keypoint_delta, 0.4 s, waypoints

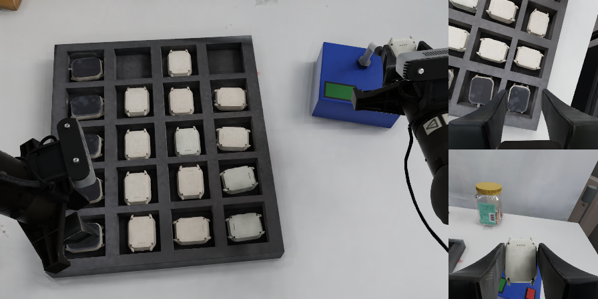R 254 531 381, -7 29 95, 99 -10 10, 37. L -147 619 185, 40 92 1, 34 -14 -93, 41. Camera 724, 4 91 41, 100 -5 0

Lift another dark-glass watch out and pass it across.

R494530515493491498464470507 L489541490466517507497499506
